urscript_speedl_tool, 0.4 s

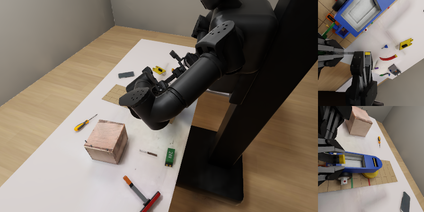R 46 657 823, -74 64 -18, 25 52 82, 33. L 52 661 754, 43 67 61, 76 -63 16, 7. Camera 851, 0 73 68, 100 0 0

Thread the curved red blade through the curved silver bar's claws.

speedl(in_tool([0.000, -0.002, -0.097, 0.00, 0.00, 0.00]), a=5) # right
rq_move(175) # right
speedl(in_tool([0.000, 0.000, 0.000, 0.00, 0.00, 0.00]), a=5) # left
rq_move(255) # left
